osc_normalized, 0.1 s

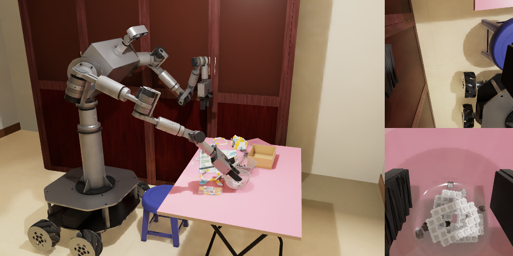R 718 -162 52, 67 26 -70, 36 -93 0, 56. L 352 446 199, 1 0 -100, -2 -100 0, 72. Camera 1036 -1677 859, -32 88 -34, 94 34 0

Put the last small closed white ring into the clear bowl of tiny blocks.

[-0.004, 0.000, 0.026, 0.005, 0.008, -0.006, -0.54, 0.000, 0.000, 0.000, 0.000, 0.000, 0.000, -0.97]
